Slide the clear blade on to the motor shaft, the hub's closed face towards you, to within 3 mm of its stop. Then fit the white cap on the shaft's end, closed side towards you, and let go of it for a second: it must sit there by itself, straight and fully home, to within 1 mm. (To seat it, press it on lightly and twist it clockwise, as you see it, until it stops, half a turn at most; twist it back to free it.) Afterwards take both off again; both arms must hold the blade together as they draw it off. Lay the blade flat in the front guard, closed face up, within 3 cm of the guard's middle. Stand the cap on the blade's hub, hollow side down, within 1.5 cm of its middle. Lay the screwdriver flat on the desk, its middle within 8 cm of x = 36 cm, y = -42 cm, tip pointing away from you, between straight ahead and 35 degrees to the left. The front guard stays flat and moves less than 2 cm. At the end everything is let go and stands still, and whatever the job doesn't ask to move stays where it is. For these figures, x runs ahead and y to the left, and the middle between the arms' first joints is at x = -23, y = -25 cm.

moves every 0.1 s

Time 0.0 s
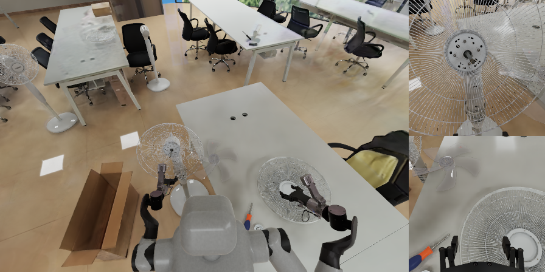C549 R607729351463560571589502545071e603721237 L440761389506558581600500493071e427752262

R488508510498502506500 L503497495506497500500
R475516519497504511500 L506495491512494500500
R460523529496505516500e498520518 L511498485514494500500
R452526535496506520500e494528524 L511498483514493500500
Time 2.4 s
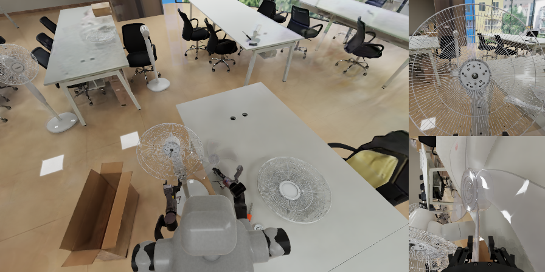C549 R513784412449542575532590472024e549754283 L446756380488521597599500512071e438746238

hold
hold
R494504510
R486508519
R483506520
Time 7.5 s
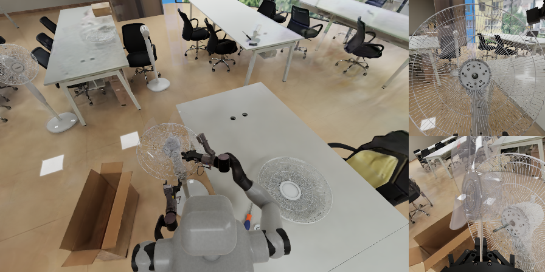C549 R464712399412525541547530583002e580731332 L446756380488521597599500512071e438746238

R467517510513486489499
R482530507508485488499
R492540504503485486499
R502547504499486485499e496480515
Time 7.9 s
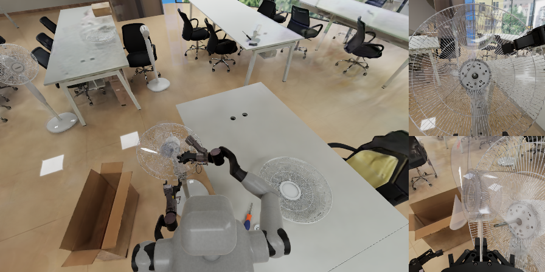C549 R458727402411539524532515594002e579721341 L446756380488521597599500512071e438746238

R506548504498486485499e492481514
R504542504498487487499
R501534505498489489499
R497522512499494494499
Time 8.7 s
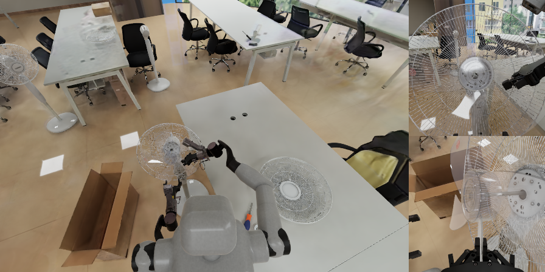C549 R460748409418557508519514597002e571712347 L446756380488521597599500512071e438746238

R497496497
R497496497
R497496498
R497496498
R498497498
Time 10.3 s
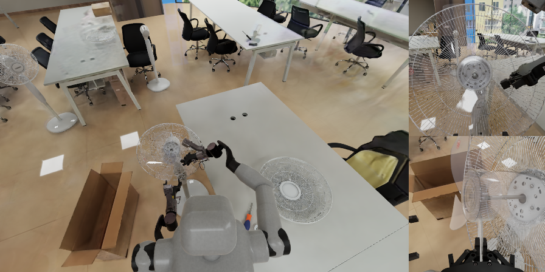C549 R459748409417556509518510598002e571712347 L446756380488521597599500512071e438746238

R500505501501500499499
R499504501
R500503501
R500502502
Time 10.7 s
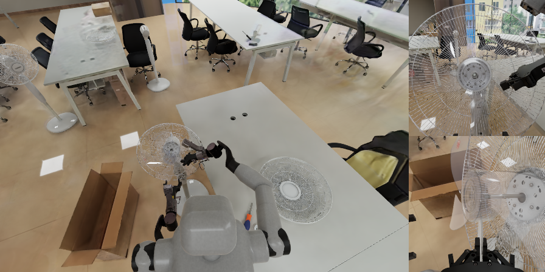C549 R459749410418556510518510598002e570712347 L446756380488521597599500512071e438746238

R500502502
R500502502
R500503502
R500502503
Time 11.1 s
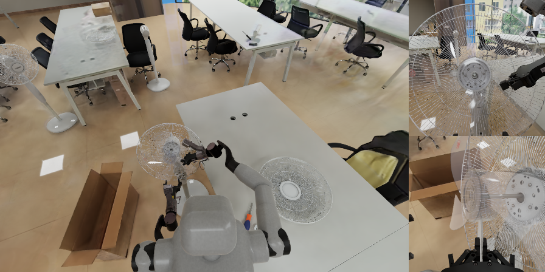C549 R459750411418556510518510598002e569712347 L446756380488521597599500512071e438746238

R500502503
R500502502
R499502502
R499502502
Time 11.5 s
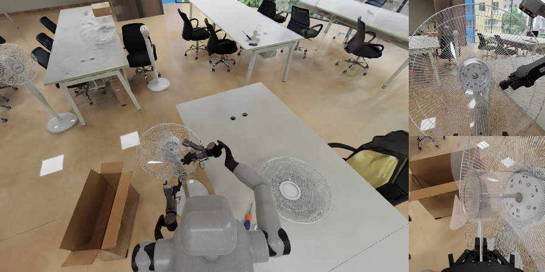C549 R459750412418556510518510598002e568712348 L446756380488521597599500512071e438746238

R500502502
R500502502
R500502503
R500502503
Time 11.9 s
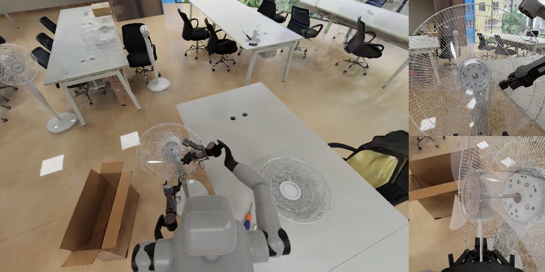C549 R459750413418556510518510598002e567711348 L446756380488521597599500512071e438746238

R500502502
R500502502
R500502502
R500502502
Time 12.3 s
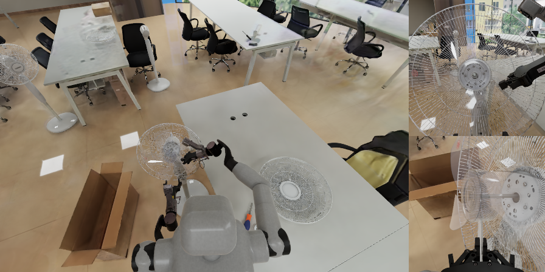C549 R459751414418556510518510598002e567711348 L446756380488521597599500512071e438746238

R500502502
R500502502
R500502503
R500502502
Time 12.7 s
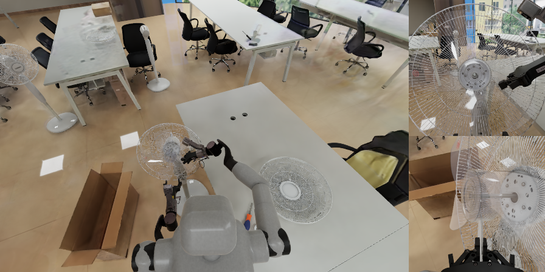C549 R459751415418556510518510598002e566711348 L446756380488521597599500512071e438746238

R500502502
R500502502
R500502503
R500502503
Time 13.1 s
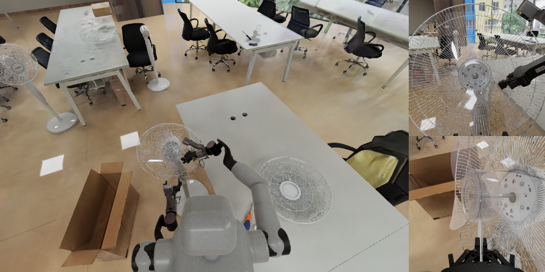C549 R458752416418556510518510598002e565710349 L446756380488521597599500512071e438746238

R500502502
R500502502
R500502502
R500502502
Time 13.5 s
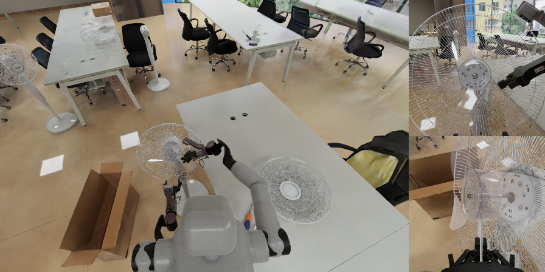C549 R458752416418556510518510598002e564710349 L446756380488521597599500512071e438746238

R500502502
R500502503
R500502503
R500502503
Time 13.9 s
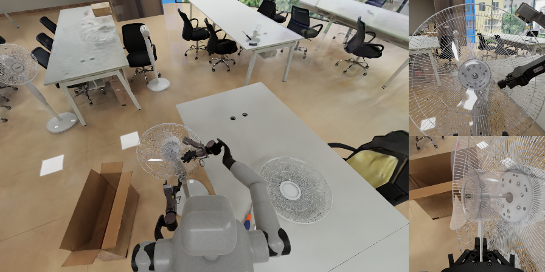C549 R458753418418556510518510598002e562709349 L446756380488521597599500512071e438746238

R501502502
R501501502
R500502502
R500502503
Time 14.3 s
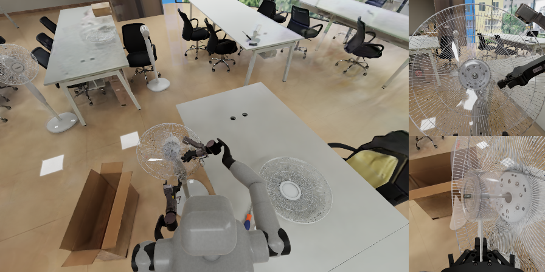C549 R458753418418556509518510598002e561709349 L446756380488521597599500512071e438746238

R501502503
R501502503
R500502504
R500503504
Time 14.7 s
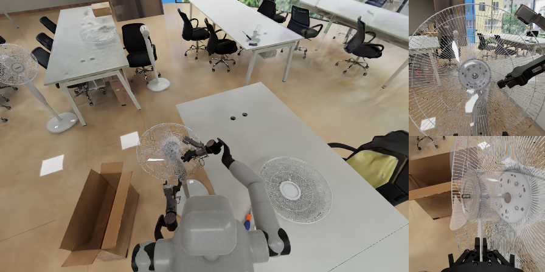C549 R458753419417556509517510598002e560709349 L446756380488521597599500512071e438746238

R501503504
R500500500500500500499
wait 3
R501501502
R501502503
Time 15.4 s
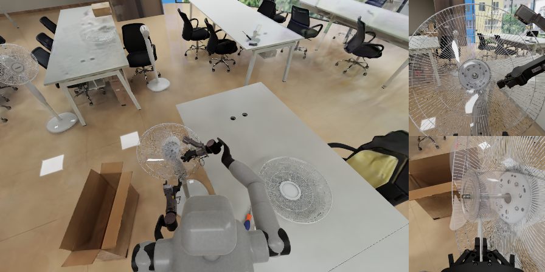C549 R458753419417555508516510598002e560708349 L446756380488521597599500512071e438746238

R501503503501501499499
R502503504
R502503504501502499499
R502503503
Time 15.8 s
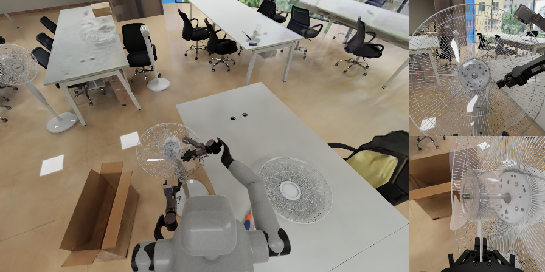C549 R458753419417555509517510598002e559708349 L446756380488521597599500512071e438746238

R502503503
R502503503
R503503503
R503503503
R502503503
R502503503
R503503503
R503503503501501499522
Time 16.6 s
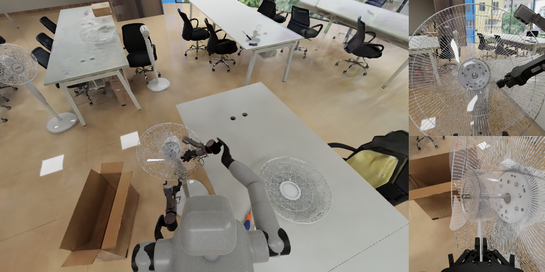C549 R458753419417555509517509598005e560709349 L446756380488521597599500512071e438746238

R502503503501501499522
R502503501500501500516
R502503501
R502503500
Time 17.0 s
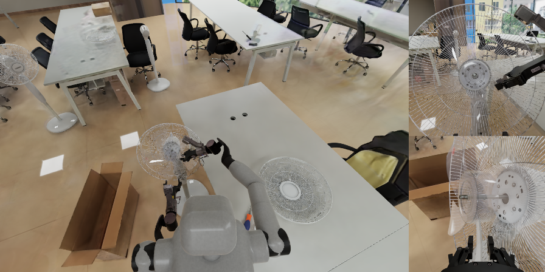C549 R458753420417555510518509598023e560709349 L446756380488521597599500512071e438746238

R501502500
R501502501
R514492498
R527483496
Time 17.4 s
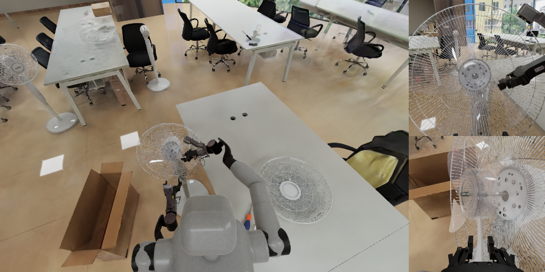C549 R461752419418556510518509598023e564709349 L446756380488521597599500512071e438746238

R537486488500498499500
R539495478500495498500
R546503466500493498500
R552507459500492497500
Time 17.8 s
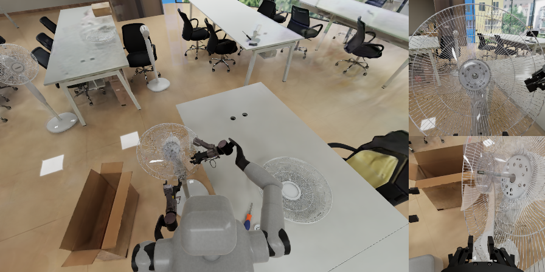C549 R478749409418557504511508599023e583709345 L446756380488521597599500512071e438746238

R555511455500492496500
R554511455501492495500e549505471
R554512455501492494500e546503468
R552510455501492495500
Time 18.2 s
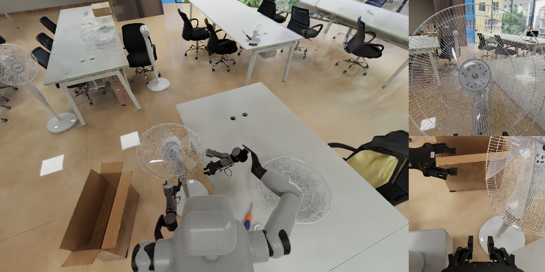C549 R500754391423563495500507600023e603710333 L446756380488521597599500512071e438746238

R553511456502492494500
R554511456503493493500
R554512455503493493500
R553513454502493493500
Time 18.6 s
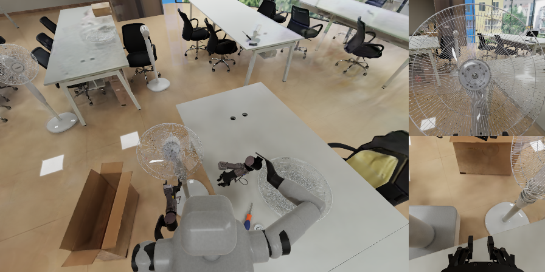C549 R522758373430570491489502599023e619703318 L446756380488521597599500512071e438746238

R552516454502494493505
R552517454502494493505e527478455
R552519453502494492510e522475455
R551519453502494493508
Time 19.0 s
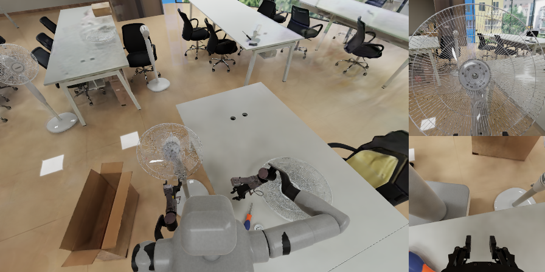C549 R542764355438577488480500598032e629693301 L446756380488521597599500512071e438746238

R550521453502494493514
R550523453501495492510
R548524452500495493517
R549525451501495493512
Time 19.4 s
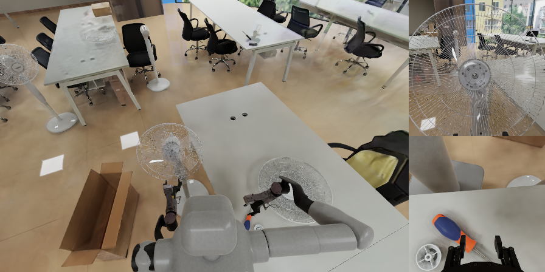C549 R562773337447584486472498596050e633678287 L446756380488521597599500512071e438746238

R546525454500496493518
R542524456500496493512
R531519466500497495513
R523514473499498497507e496482498
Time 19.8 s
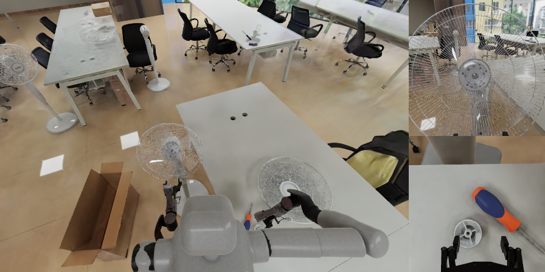C549 R577782322455588485466499594068e632668281 L446756380488521597599500512071e438746238

R511507486e498489502
R505502494
hold
hold
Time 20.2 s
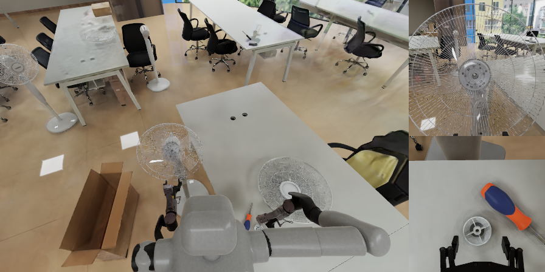C549 R579783319456588484466500594070e631666282 L446756380488521597599500512071e438746238

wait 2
R496510497
R492519494
R490521493
R491519494
